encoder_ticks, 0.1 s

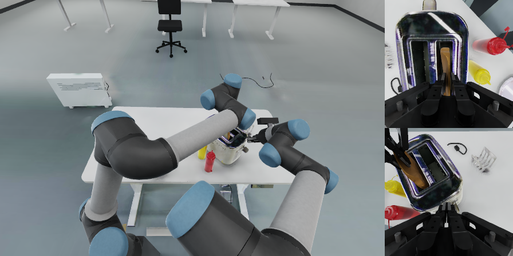R joints -224 -108 126 -119 -60 -51, 451 -328 236, 47 24 -85, 22 -96 -16, 1. L joints -230 -62 68 -96 -90 88, 542 -192 232, 0 0 -100, -67 74 0, 10. Camera -79 -17 910, 67 -2 -75, 1 -100 3
-506,815,3484,697,1369,1462,1,-567,1339,2826,958,1020,3047,10

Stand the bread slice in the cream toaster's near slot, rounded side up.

-506,815,3484,697,1369,1462,0,-565,1342,2821,960,1020,3049,49
